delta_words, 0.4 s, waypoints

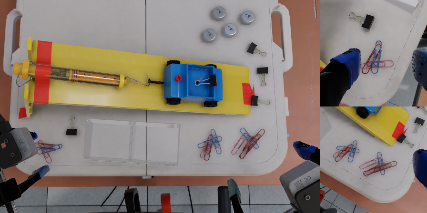R 141 495 -11, -37 62 70, 88 -3 48, 99. L -220 566 11, 51 83 24, 39 2 -92, 51. Camera 638, -2 99 16, 100 2 0

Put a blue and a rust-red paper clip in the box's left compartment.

R close 1 L left 5 down 39 away 13 tipnear 3 cw 8 tipleft 5 close 10
